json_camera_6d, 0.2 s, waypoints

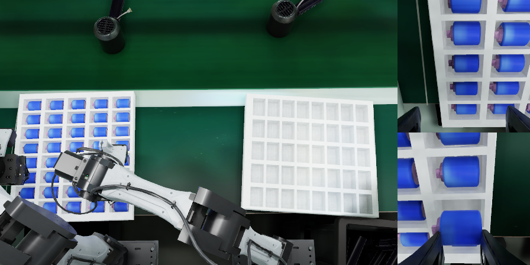R -203 141 978, -5 24 97, 100 -1 5, 33. L -454 103 945, 0 26 97, 100 -3 1, 70. Camera 1060, 0 -26 -97
{"right": {"position": [-0.203, 0.141, 0.978], "rotation": [-0.023, -0.971, 0.239, 0.999, -0.011, 0.050], "gripper": 0.033}, "left": {"position": [-0.454, 0.103, 0.945], "rotation": [-0.034, -0.966, 0.256, 0.999, -0.032, 0.013], "gripper": 0.070}}

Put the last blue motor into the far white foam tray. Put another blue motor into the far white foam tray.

{"right": {"position": [-0.203, 0.143, 0.985], "rotation": [-0.041, -0.969, 0.242, 0.998, -0.030, 0.048], "gripper": 0.023}, "left": {"position": [-0.454, 0.103, 0.945], "rotation": [-0.033, -0.966, 0.256, 0.999, -0.031, 0.014], "gripper": 0.070}}
